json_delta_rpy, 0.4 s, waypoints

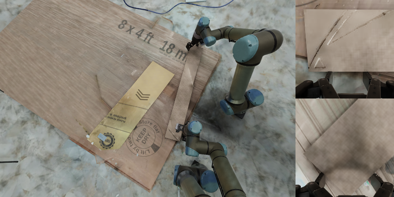R 550 -557 4, 0 0 -100, 47 88 0, 87. L 240 115 13, -1 0 -100, 29 -96 0, 61. Camera 413 340 1212, 16 -23 -96, -82 -57 0

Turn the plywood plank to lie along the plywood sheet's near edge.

{"right": {"position": {"x": -23.3, "y": 2.5, "z": -0.5}, "rotation": {"roll": -0.1, "pitch": 0.1, "yaw": -3.4}}, "left": {"position": {"x": 16.3, "y": 19.1, "z": 0.1}, "rotation": {"roll": 0.2, "pitch": -0.2, "yaw": -3.3}}}
